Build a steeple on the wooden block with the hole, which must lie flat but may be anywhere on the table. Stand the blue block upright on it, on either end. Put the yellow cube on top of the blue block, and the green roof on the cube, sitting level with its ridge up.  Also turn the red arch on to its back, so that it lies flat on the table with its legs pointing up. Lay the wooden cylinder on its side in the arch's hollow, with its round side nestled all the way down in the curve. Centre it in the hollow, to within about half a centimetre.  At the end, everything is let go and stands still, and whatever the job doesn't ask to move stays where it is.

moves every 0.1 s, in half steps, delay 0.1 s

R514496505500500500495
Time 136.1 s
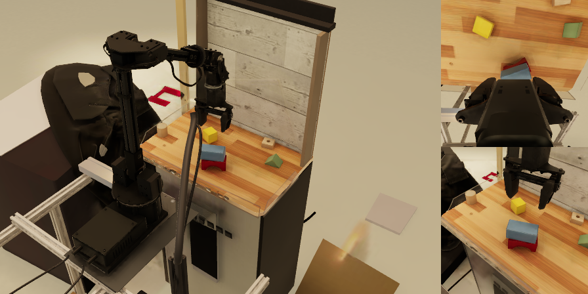C539 R501673484499599485413507548052

R523490510503496500495
R543506517514494495500
R560528520521492491500
R552530516518494494500
R552530516519494495500
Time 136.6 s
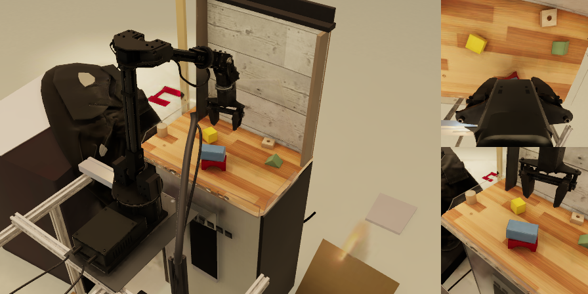C539 R510675487505600494411507546047

R557532522525492493500
R555532519522494493500
R555532516522494493500
R559534521527492492500
R556534518522496493500
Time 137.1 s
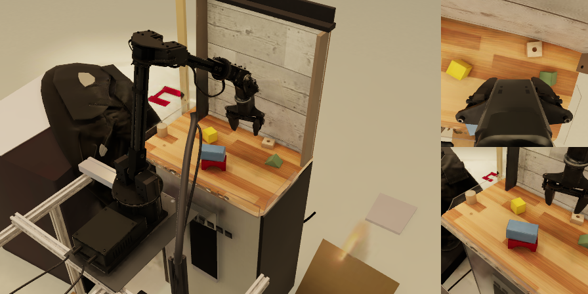C539 R525683493512598518408504539047

R547530512516496495500
R538526511515496496500
R532520509515498496500
R528516507510498497500
R522512506509498498500
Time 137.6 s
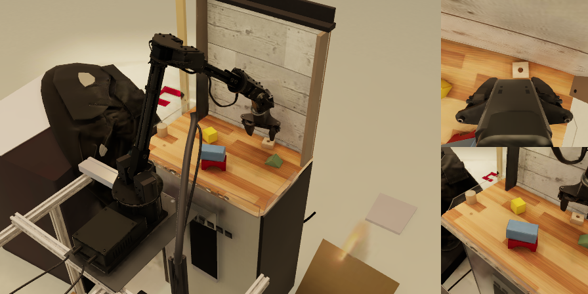C539 R533689495515594530407503538047

R515514506506498498500
R511514504
R510514503503498498500
R510514503
R510514503
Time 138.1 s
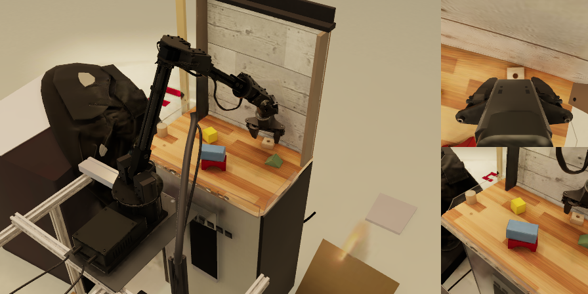C539 R535692496516593533407502537047

R507512502503498500500
R504504502
R506500501
R506500501
R504500499
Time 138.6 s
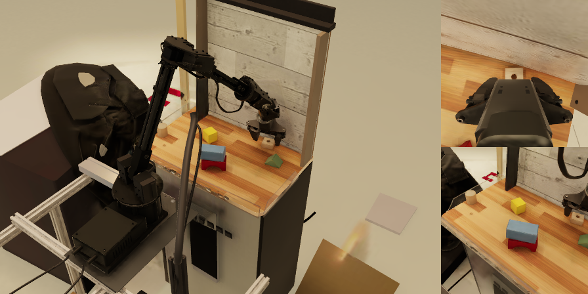C539 R536693496515593534407502536047

hold
hold
hold
hold
R498506501
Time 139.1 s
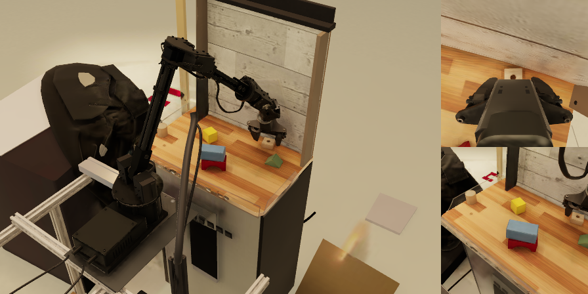C539 R536693496515593535407502536047

R498514501
R497514502498498501500
R494516502
R494516502498496501500
R495514504
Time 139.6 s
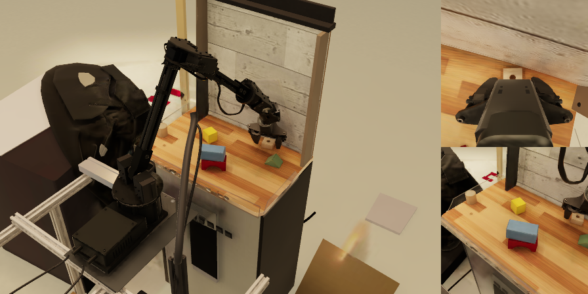C539 R536696496515593535407502536047

R495510504
R495504504
R495502504
R495500504
R495500504
R496502501
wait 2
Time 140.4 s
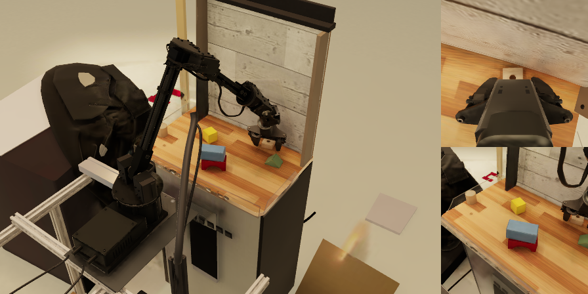C539 R537698497515593535406502535047

hold
R498500501498500501464
R498500501498500501464
R500500500500498500477
R500500500500500500483
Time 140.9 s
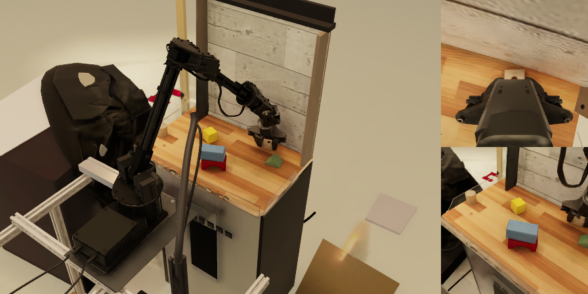C539 R536698497515593535406502535029

R499500498500500500483
R500500500500500500483
R489488498
R476476495
R462480493500492500490
R451482495500484497490
R463492498500472500490
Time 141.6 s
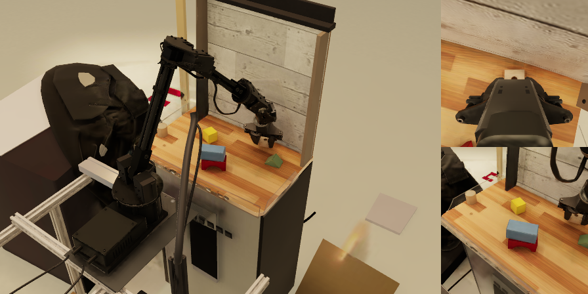C539 R533695496514593535406502533029

R481494502501464502490
R494494502503462500490
R494496499501464502490
R498496497500466500490
R500496497502466499490
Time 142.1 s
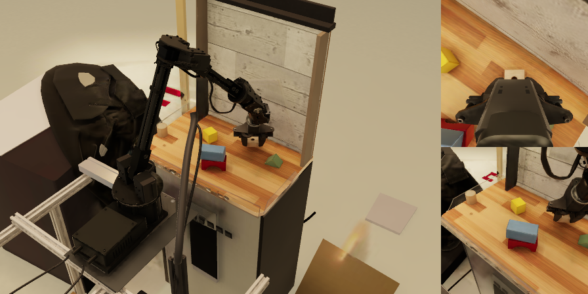C539 R526695496502593536400502499029

R485502494501478502490
R477502493501492502490
R476502491501496502490
R475502494
R486496498
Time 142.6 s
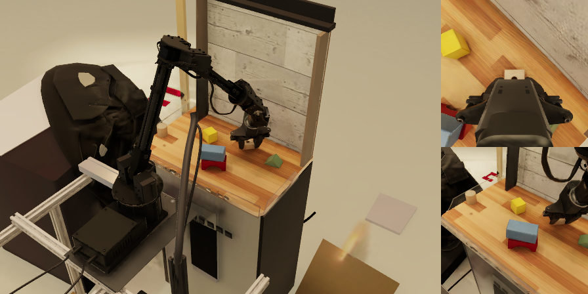C539 R523696494495593536401501485029

R493500500
R494506502
R491510502
R491512502
R488514501
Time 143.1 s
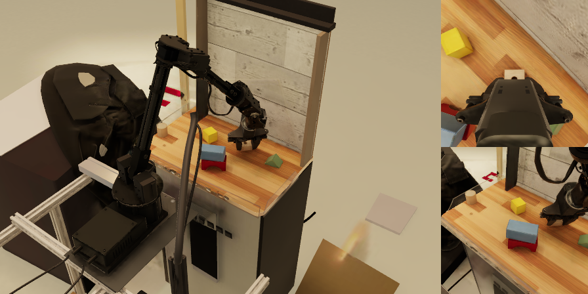C539 R522696494496593537401502485029

R492508499
R493506500
R496502501
R496502501
R496502501
R496502501
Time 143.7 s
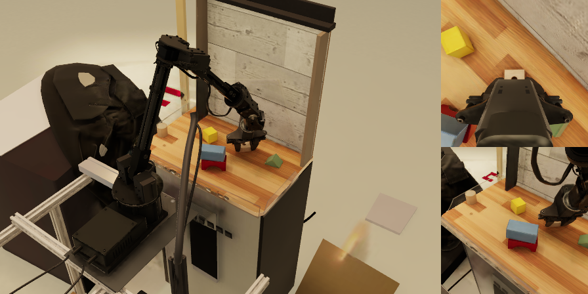C539 R521697494496593537401502485029

R497502502
hold
hold
hold
R500500500500498500519
R500500500500498500519
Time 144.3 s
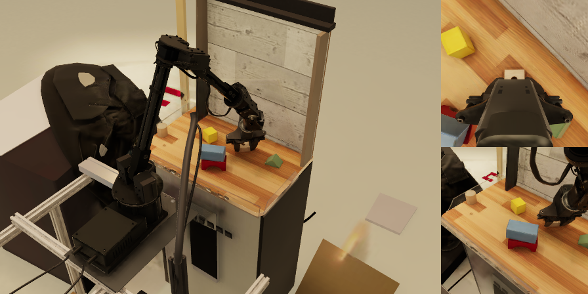C539 R521697494496593537401502485032

R500500500500500500515
hold
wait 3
R500478500
R500460500
R496442495502490499500
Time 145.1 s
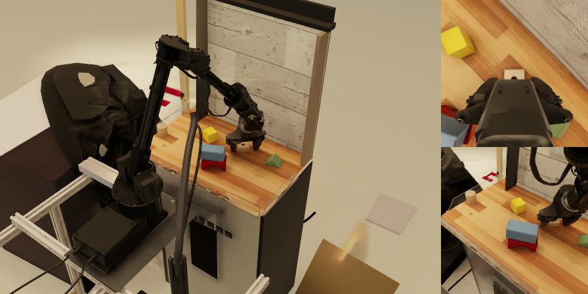C539 R520697494496593537401501485047

R491428492506478498500
R490436487512470499500
R491448482513464497500
R490456477511466502500
R490456477512468503500
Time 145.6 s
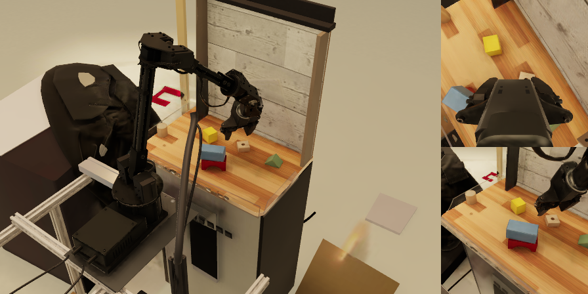C539 R515685491484591539409501460047

R486458478512466503500
R486460478511466504500
R485462477510466507500
R486462475511466504500
R485464474511466504500
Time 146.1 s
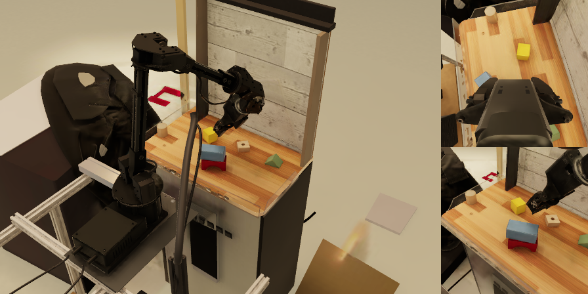C539 R508677486463585538427499431047

R484464472509466506500
R483474471508466507500
R480484467506464505500
R484508472505464506500
R490526477503464508500
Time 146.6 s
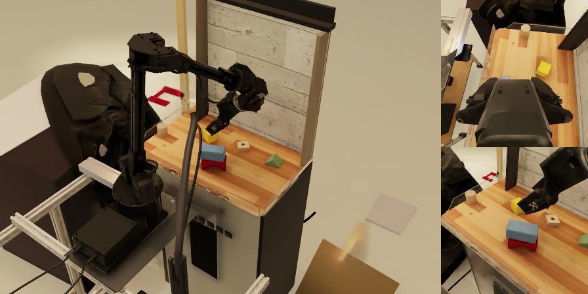C539 R502671481446578530454502411047

R497520487501480504500
R501524492499482508500
R502524493500478507500
R502528493499478506500
R504516495500486503500
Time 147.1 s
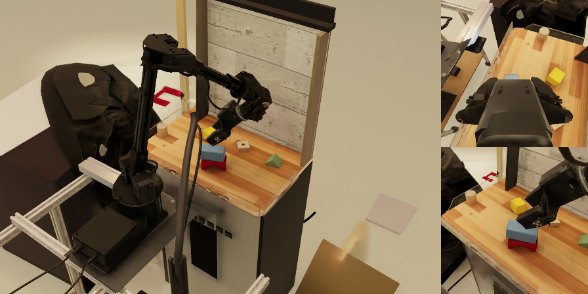C539 R501677478436574521472503404047

R503512498498490501500
R503514498498492501500
R502516496498492501500
R503516498500492500500
R503516498500494500500
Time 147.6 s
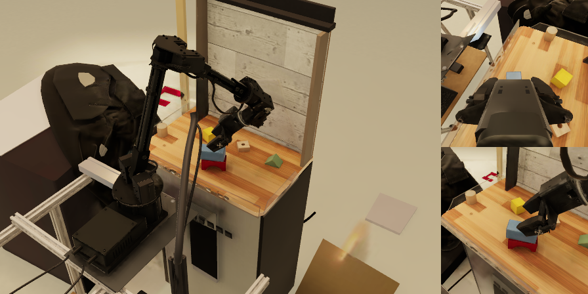C539 R501680478433572516479502402047

R503512498
R503506498
R503502498
R503500498
R503500498
R503500498
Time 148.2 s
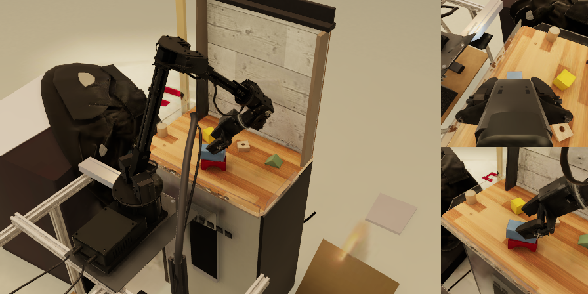C539 R501682478432571515480502402047

hold
hold
hold
hold
R500510497
R499520498
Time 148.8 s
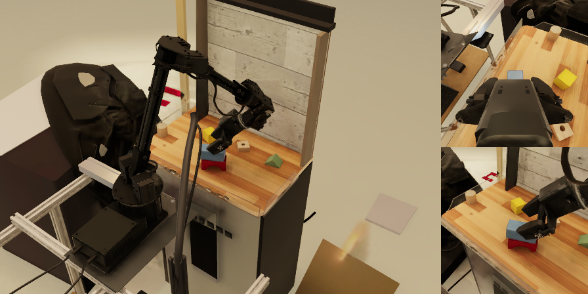C539 R501682477432572514482502402047

R498524497498502504500
R496522495
R498518497
R498516497
R498518497
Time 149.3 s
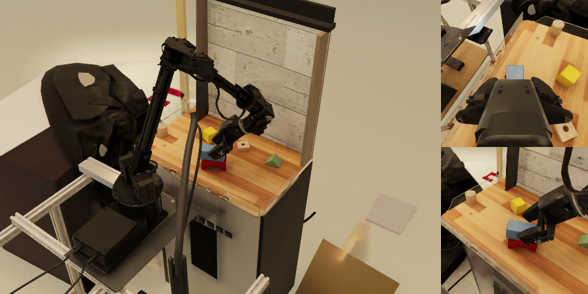C539 R501686477432572514482502402047

R498518497500504503500
R498512497
R499506498
R498502497
R498502497
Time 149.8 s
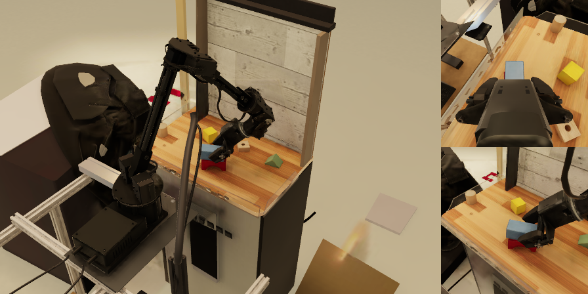C539 R502689477432572514482502402047

hold
R498502497
hold
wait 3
R500500500500500503464
R500500500501500502464
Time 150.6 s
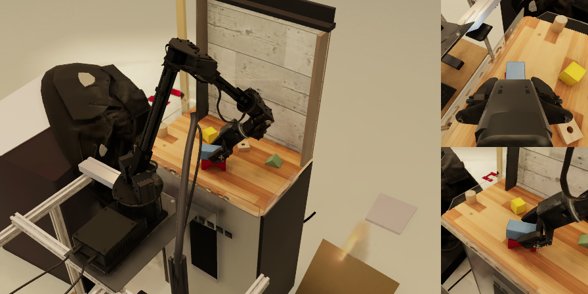C539 R501689477432572513482501402040

R500500500500500500477
R500498500500500500484
R500500500500500500484
R500500500500500500484
R500486500497498490490
R502472499496496478490
R505468504496492468490
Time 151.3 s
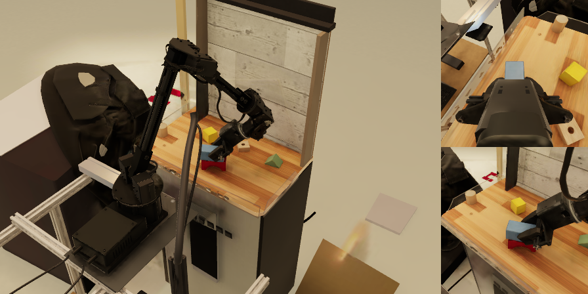C539 R501688477433573513482501402027

R507470510494490459490
R509476516496490458490
R512480519496488458490
R516484521496488458490
R514486525497488460490
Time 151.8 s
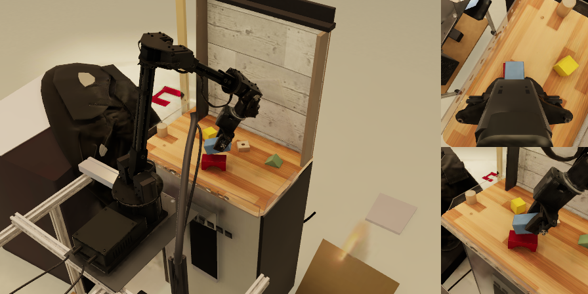C539 R505683479460592505489501401027

R514488525497490460490
R515492523498490458490
R515492523498488458490
R514492525500488460490
R515494526500488460490
